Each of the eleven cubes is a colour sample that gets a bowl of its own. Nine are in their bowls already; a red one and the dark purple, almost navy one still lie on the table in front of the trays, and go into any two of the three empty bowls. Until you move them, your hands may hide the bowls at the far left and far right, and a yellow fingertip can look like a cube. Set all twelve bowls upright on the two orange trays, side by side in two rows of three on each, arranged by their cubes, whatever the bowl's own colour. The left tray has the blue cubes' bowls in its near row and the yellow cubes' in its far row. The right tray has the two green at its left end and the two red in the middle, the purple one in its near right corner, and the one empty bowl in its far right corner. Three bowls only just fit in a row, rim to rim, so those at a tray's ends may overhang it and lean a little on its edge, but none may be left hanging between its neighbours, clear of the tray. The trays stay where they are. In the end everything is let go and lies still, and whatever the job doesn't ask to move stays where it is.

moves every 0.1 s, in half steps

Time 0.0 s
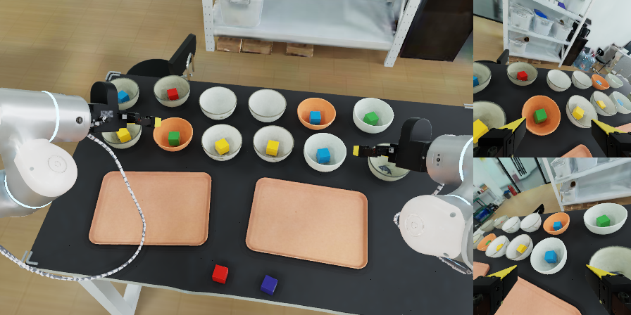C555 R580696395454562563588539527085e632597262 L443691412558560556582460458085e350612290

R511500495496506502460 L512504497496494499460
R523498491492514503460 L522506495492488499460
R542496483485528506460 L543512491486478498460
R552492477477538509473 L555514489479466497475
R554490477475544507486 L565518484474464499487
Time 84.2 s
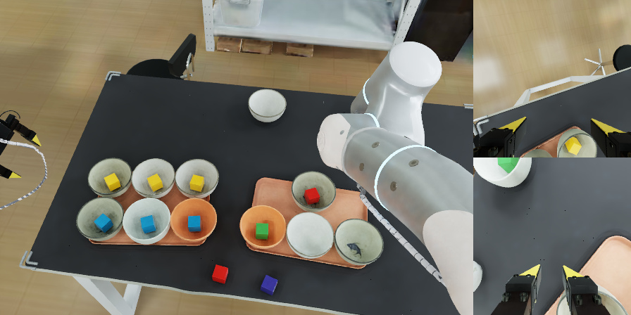C555 R569713406490597523540525412024e575594283 L374695384510597524536474590084e365585256

R626504593500506502500
R626504593
R629502595
R622504592500504500500
R618506588
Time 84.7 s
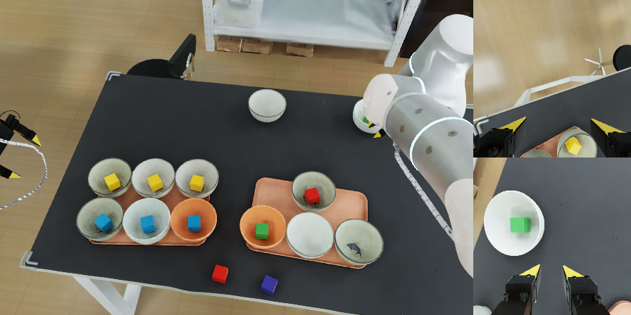C555 R597714426490597521539524411024e588609297 L374695384510597524536474590084e365585256

R587504570
R562504547
R529502523
R511500511
R502500504
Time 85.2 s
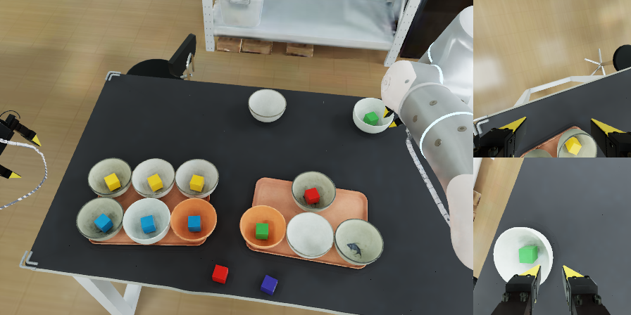C555 R607714434490597523538525411024e593618302 L374695384510597524536474590084e365585256

hold
hold
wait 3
R500512504
R499526506
R497546510
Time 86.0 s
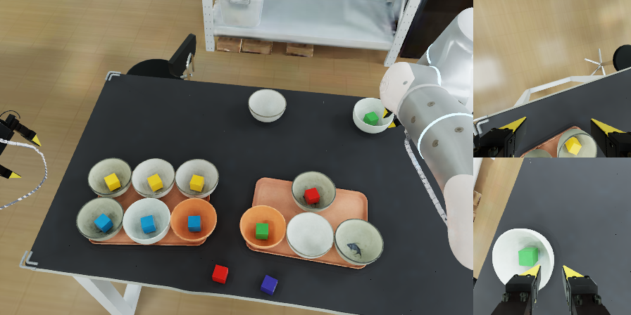C555 R607717435490597523538525411024e593620304 L374695384510597524536474590084e365585256

R495558511
R495550509
R497536506
R499514506500500500475
R499504504500500500475
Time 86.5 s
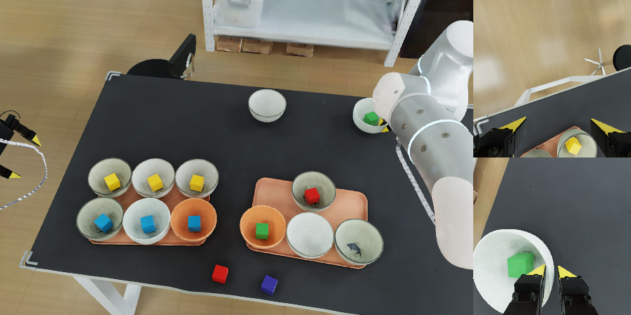C555 R606725436490597522538524411010e592626307 L374695384510597524536474590084e365585256

R498500502500500500489
R498498502502500500492
R498498500502500500492
R498498498500500500492
R498480500
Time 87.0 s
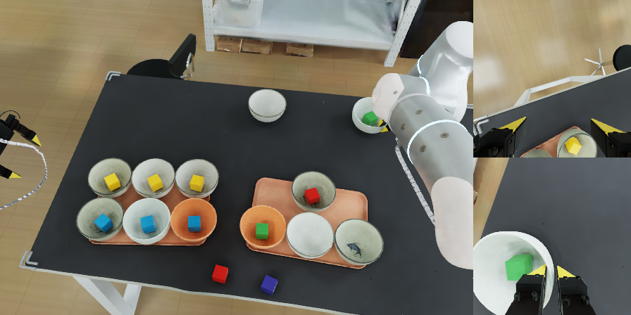C555 R606725436490597522538524411009e592625306 L374695384510597524536474590084e365585256

R500462500
R492432497
R481408494
R459410477504496500492
R441424461504496500492
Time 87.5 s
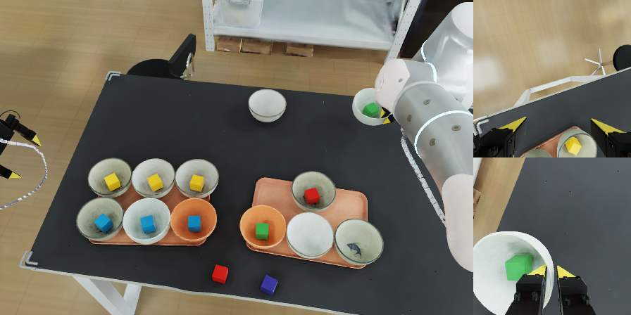C555 R602711432490597522538524411009e591615301 L374695384510597524536474590084e365585256

R418448438502494500492
R404464425500492500492
R390480413498492500492
R386488407500492500492
R383492404500490500492
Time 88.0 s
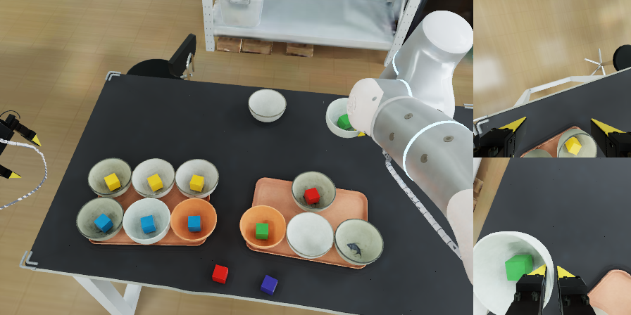C555 R578706415489597522543525413009e583598287 L374695384510597524536474590084e365585256

R383494402500490500492e470440433
R385494403500490500492e470448435
R383496402498490500492
R381496404500490500492
R381494406500488500492
